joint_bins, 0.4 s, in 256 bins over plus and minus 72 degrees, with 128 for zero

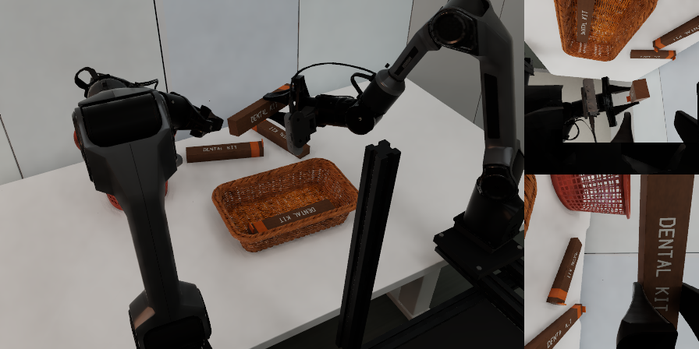R joints 24 112 -41 2 -53 -90, 404 -80 218, 86 48 -18, 18 4 98, 35. L joints -15 97 -64 -64 56 -83, 351 93 272, 24 -79 -57, 95 32 -4, 51. Camera -431 415 829, 67 -38 -63, -49 -87 0

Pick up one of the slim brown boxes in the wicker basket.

128 128 128 128 128 128 79 127 132 125 124 128 123 127
